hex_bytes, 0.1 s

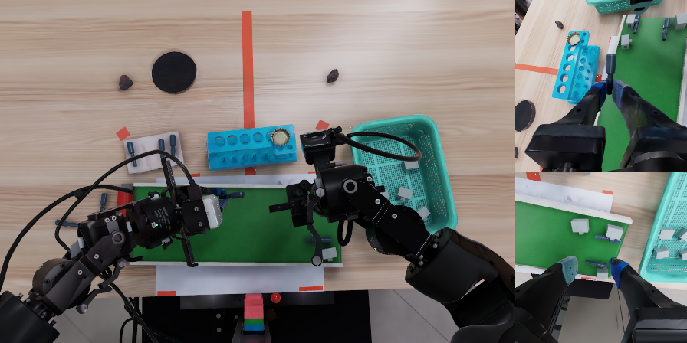R 107 747 74, -1 100 2, 98 0 18, 40. L -49 734 81, 74 59 33, 23 25 -94, 7. Camera 856, 1 99 17, 100 -1 0

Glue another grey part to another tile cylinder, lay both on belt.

7AF86F7848057A87CF8E681F8228387C07B4801FFF
